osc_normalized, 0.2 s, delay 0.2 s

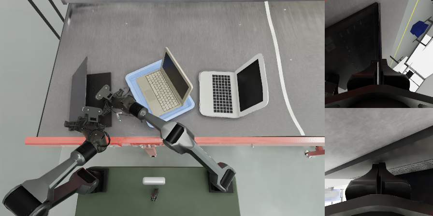R 383 262 24, 34 66 -67, -84 53 10, 0. L 257 332 122, 56 60 -57, -7 72 69, 5. Camera 28 -36 897, 34 0 -94, -1 -100 -1

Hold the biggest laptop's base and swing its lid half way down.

[0.000, 0.000, 0.000, 0.000, 0.000, 0.000, 1.00, -0.004, -0.002, 0.002, -0.004, -0.009, -0.001, 0.98]
